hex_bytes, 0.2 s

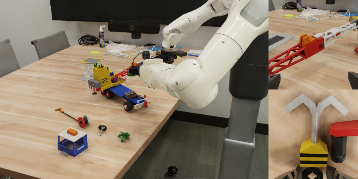R 174 513 1594, -12 93 35, -95 0 -32, 19. L 31 391 1202, -14 26 96, 99 0 15, 70. Camera 529, 0 38 93, 100 1 0

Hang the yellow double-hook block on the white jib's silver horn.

7D27DC70482D828870EAC80080080080080080039D
